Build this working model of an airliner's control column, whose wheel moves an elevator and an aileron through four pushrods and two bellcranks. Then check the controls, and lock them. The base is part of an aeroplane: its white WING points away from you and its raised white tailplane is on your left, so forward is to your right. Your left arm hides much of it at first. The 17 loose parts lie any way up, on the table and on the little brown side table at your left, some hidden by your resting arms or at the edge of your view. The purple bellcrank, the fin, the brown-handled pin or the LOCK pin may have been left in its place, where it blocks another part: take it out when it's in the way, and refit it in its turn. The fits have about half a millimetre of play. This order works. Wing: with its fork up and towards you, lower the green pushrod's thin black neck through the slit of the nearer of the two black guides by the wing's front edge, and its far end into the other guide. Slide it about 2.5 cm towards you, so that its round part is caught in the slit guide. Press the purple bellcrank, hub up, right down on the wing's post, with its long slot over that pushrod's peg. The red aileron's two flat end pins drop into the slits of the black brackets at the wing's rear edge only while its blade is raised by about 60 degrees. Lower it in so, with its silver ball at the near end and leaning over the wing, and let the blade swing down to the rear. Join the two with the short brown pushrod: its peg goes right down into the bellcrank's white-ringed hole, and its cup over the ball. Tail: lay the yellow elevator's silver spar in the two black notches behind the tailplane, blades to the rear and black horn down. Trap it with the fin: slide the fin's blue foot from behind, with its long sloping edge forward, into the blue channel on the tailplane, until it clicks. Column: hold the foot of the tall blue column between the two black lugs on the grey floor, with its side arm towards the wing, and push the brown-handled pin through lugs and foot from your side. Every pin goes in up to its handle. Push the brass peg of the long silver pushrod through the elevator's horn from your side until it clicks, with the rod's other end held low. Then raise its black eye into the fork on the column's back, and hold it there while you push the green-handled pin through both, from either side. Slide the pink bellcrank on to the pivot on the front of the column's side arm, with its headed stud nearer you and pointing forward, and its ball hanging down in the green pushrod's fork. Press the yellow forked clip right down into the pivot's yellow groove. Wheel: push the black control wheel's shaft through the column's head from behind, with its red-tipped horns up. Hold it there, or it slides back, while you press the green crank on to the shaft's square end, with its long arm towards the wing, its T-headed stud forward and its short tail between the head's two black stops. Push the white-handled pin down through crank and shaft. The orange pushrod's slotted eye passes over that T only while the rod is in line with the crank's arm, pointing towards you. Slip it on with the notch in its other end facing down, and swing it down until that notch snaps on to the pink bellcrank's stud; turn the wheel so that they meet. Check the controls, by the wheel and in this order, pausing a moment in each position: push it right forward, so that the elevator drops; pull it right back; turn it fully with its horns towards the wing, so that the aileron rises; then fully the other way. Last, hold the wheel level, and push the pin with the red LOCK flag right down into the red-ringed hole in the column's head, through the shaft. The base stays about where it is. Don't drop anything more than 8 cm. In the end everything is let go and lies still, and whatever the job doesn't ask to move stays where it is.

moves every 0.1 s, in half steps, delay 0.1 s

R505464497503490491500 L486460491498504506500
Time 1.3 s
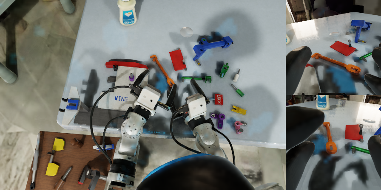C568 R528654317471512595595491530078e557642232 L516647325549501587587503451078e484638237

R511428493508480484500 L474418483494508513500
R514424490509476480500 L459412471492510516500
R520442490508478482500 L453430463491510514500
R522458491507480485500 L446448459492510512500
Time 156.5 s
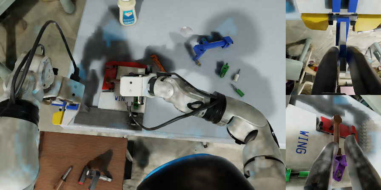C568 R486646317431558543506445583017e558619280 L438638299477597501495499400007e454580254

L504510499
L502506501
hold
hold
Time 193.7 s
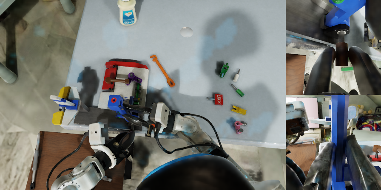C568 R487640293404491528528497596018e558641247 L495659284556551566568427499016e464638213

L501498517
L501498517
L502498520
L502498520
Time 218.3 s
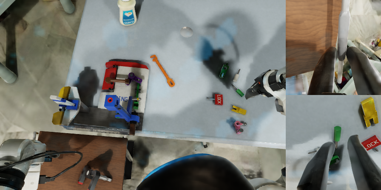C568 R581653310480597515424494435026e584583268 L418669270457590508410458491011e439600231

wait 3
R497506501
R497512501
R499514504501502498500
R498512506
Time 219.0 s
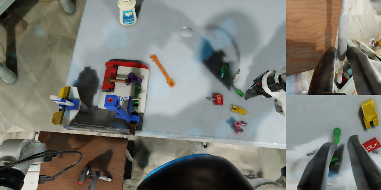C568 R581655310481597514425495434026e584584269 L418668270457590508410458490011e439600231

R498514506
R501514504
R501514504501502498500
R500514506
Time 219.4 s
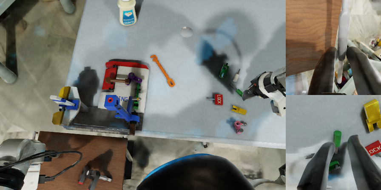C568 R580657310482597514424495435026e583585270 L418668270457590508410458490011e439600231

R499514504
R501514504
R501514504
R500512506
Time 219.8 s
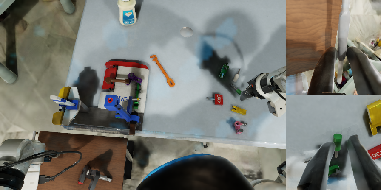C568 R580660311482597514424495435026e582586272 L418668270457590508410458490011e439600231

R500512506
R500514506
R501508504
R503504505
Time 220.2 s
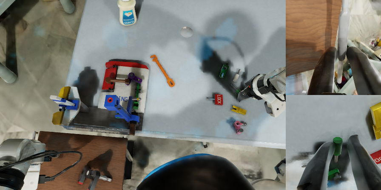C568 R579663311482597514425495435026e581587273 L418668270457590508410458490011e439600231

R503504503
R503504503
hold
hold
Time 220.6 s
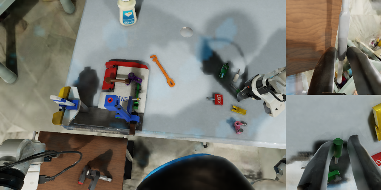C568 R579663312482597514424495435026e580588274 L418668270457590508410458490011e439600231

hold
hold
R502500501498502499474
R502500501498502499474
R503500499498502499488
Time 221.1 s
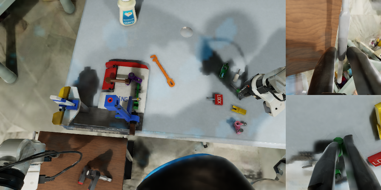C568 R579663312482597514424496435011e580588274 L418668270457590508410458490011e439600231

R501500498500500500490
R501500498500500500490
R501500498500500500490
R499488497
R499476497
R499468497
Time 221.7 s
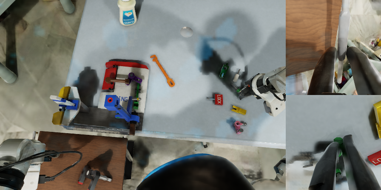C568 R579662312482597515423495436011e580587274 L418668270457590508410458490011e439600231

R499470496498496499490
R499482496
R501494498
hold
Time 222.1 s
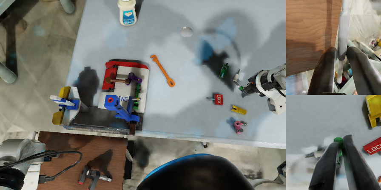C568 R579657312482597514423495436011e582585272 L418668270457590508410458490011e439600231

hold
hold
R491498497499504504490 L496484505506496496490
R479496493494512511490 L495466509511490491490
R437486481489522521490 L494428517523482480490
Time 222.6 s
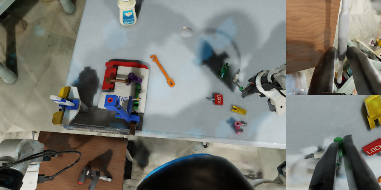C568 R579658311481597513423494437011e582585272 L417666270458590509410459488011e438599230

R401476473486530529490 L496402524534480474490
R377472463483530530490 L513386536548490476490
R374472455482530530490 L535386548555502481490
R370470454483528530490 L562436546552510490490
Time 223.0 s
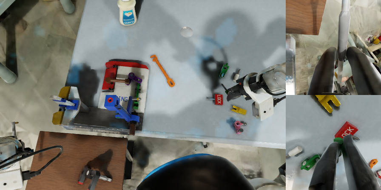C568 R564654307470595510415479451011e582583271 L416648275466590526408473471011e437590223

R365468455483528530490 L579486541545512498490
R361466455483528530490 L576522517535502501490
R357464456485528531490 L565524501534490501490
R352462452485528533490 L551520475531474496490
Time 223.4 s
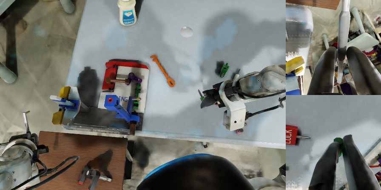C568 R542650299458590509413462469011e581582271 L427645280467581548407480469011e438587216

R350460451483530532490 L546516463530462491490
R357460454483532530490 L537504453527454488490
R367462457484532528490 L528496448526448486490
R380464462484532528490 L520484452524442479490
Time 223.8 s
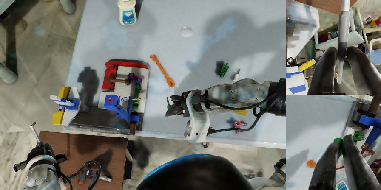C568 R516644291444582510417445488011e576582276 L433647274458574553416490447011e439585211

R389466465485532527490 L523480457525440470490
R414472473485528525490 L527470501530450462490
R435476480489524521490 L533466541534464455490
R461482491492518516490 L532478561535478453490
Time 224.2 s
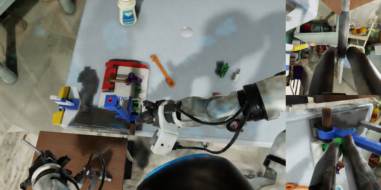C568 R498640286435575513425434506011e566583283 L437641270454572551437514423011e439584210

R473484493496512513490 L527494558532486454490
R487488496497506508490 L519516542531488458490
R490490492 L516524535533490458490
R492492493 L511538518532492462490
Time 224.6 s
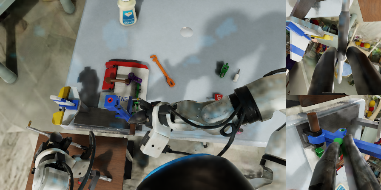C568 R494639286432572517430430514011e564585284 L442640280469571563452546425011e438589213

R492492493 L511544506531492464490
R494492494 L510544501530492468490
R494492494 L509538503531490470490
R496494494 L511532510529490472490
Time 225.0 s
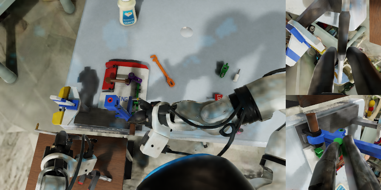C568 R494638285432571517430430514011e564585284 L445647283480563575468568434011e437594213

R497496497 L516530514527490471490
L532528532524496472490e508570503
L547526548522502474490e513578513
L557510549520514490490
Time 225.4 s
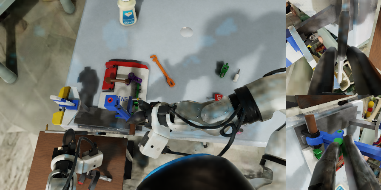C568 R493638285431571516431429514011e564585284 L450653287488555583486582444011e438604214

L560500541517524506490
L551500519510524514490
L542502508504522514490
L530502499502516511490
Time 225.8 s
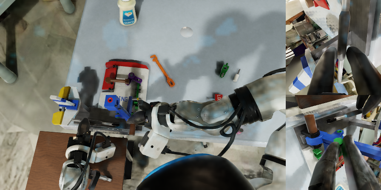C568 R493638285431571516431429514011e564585284 L459653294496547588479586453011e440612218

L523500499502512507490
L518502498501508503490
L513500498
L511500499
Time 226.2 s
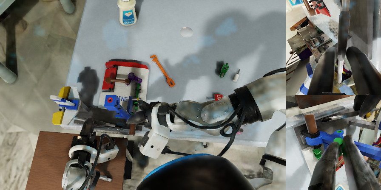C568 R493638285431571516431429514011e564585284 L461653294499547588472585455011e440612218

L509500499
L509500499
L507500498
L505500497
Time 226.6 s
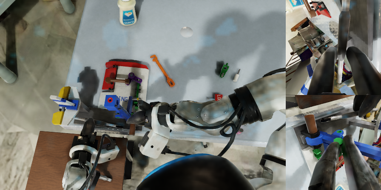C568 R493638285431571516431429514011e564585284 L462653294500546589472585456011e440612218

L505500497
hold
hold
hold
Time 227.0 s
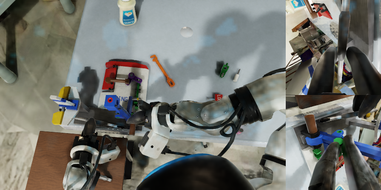C568 R493638285431571516431429514011e564585284 L463653294501546589472585456011e440612218

hold
L500500506500496500490
L501500511
L500498513499496502490
L494496511
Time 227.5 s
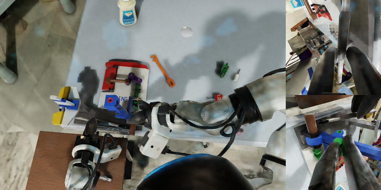C568 R493638285431571516431429514011e564585284 L463654295500546589473585455011e440613219

L497496509
L497498508
L497498508
L497498509
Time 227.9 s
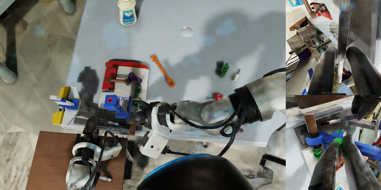C568 R493638285431571516431429514011e564585284 L463654296499547588473585454011e440614220

L499496510
L500496513
L500496513
L501496515
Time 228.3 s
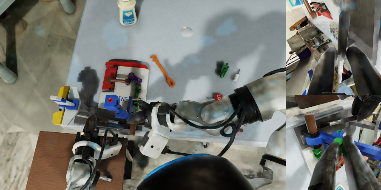C568 R493638285431571516431429514011e564585284 L463654297498547588473585454011e441614221

L500500500
L500500500500500500490
hold
L499498504
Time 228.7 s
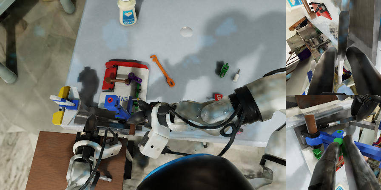C568 R493638285431571516431429514011e564585284 L463654297498547588473584454011e441614221

L499496504
L499496504
L498496499502504501490
L497494495503508499490
L497496495501506498490
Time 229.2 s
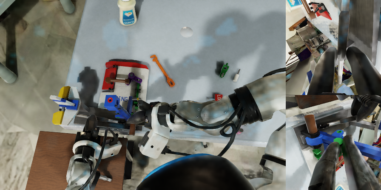C568 R493638285431571516431429514011e564585284 L463654297499547588472584454011e441614221

hold
hold
hold
L498496499
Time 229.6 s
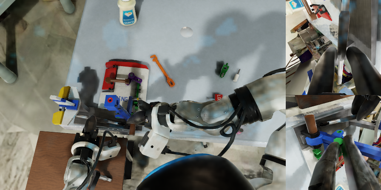C568 R493638285431571516431429514011e564585284 L463654296501547588472585455011e440613220

L498494499
L498494499
L497494501
L497496501
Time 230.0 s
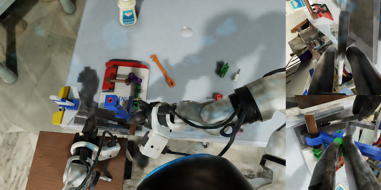C568 R493638285431571516431429514011e564585284 L463653296501547588472585455011e440612220

L497498501
L499498504
L498498506
L498498506
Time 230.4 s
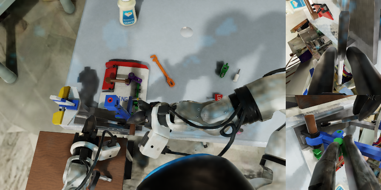C568 R493638285431571516431429514011e564585284 L463653296501547588472585455011e440612220

L500500506
L501500509
L502500511
L502498513
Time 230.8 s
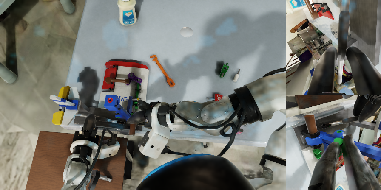C568 R493638285431571516431429514011e564585284 L463653297501548588472584454011e440612221

L502498513
L502498513
L502496513
L503496516
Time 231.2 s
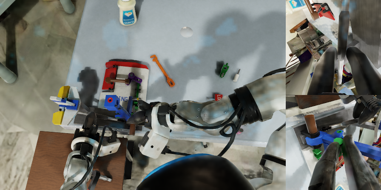C568 R493638285431571516431429514011e564585284 L463653299501548588472584454011e440613222

L503496516
L502496511
L502496507
L503496505
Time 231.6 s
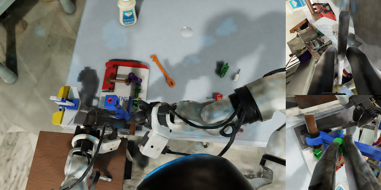C568 R493638285431571516431429514011e564585284 L463653300501548588472584454011e440613223

L503496505
L501496504
L501496504
L501496504
L501496503
L501496503
L501496503
L501496503
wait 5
L494500500
L488502498501500498490
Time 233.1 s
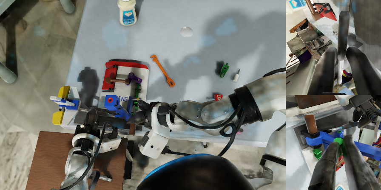C568 R493638285431571516431429514011e564585284 L463653301501548588472584454011e441613223

L484500499499500496490
L477500499498500493490
L477502499
L475498500498496493490
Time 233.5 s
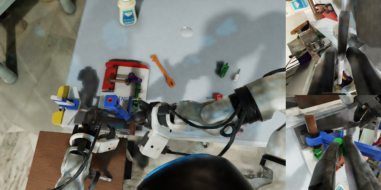C568 R493638285431571516431429514011e564585284 L463652301505548588474585455011e440612222

L477494501499496491490
L482492498498496487490
L485492499498498487490
L490494499499498491490
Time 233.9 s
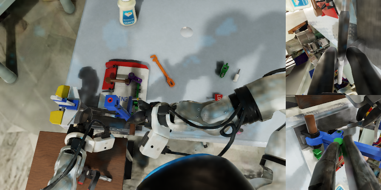C568 R493638285431571516431429514011e564585284 L461652301507549587480586453011e439610221

L490498499
L490498499
L490500499
L490500499
